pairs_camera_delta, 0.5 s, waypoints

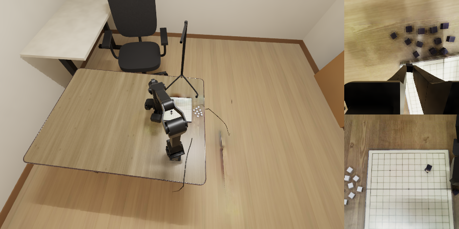R -70 -7 911, 0 48 88, 24 -85 47, 8. Camera 865, 0 -48 -88

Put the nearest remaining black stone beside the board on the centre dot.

position x=+48 y=-35 z=+18 rotation rx=+0.0 ry=+14.2 rz=+26.2 grip=-4
